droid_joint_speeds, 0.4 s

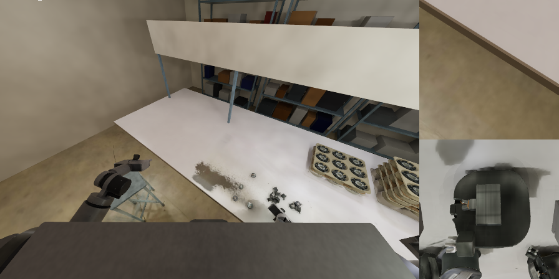R joints 82 -94 57 69 -46 -71 106, 254 -458 36, 33 -47 -82, 82 57 0, 47. L joints -82 -88 111 -116 18 62 -22, 507 421 244, 75 -1 -66, -1 -100 1, 78. Torso joints 140. Base. Camera 80 -1 890, 69 0 -72, 0 -100 1

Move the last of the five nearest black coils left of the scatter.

[0.07, 0.03, 0.02, -0.17, 0.03, 0.11, 0.06, 0.40, 0.00, 0.00, 0.00, 0.00, 0.00, 0.00, 0.00, 0.02, 0.000, 0.000, 0.000, 0.000]
